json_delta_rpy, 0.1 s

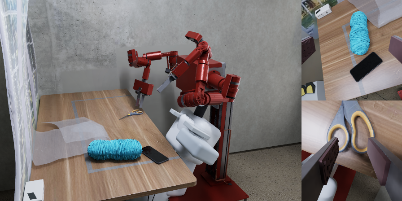R 363 -161 56, 28 10 -95, 32 -95 -1, 35. L 430 402 350, 75 -3 -67, -31 -90 -32, 94. Camera 944 1676 793, -32 -88 -34, -94 34 0

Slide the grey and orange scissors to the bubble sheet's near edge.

{"right": {"position": {"x": -0.1, "y": 0.6, "z": 0.1}, "grip": 0.36}}
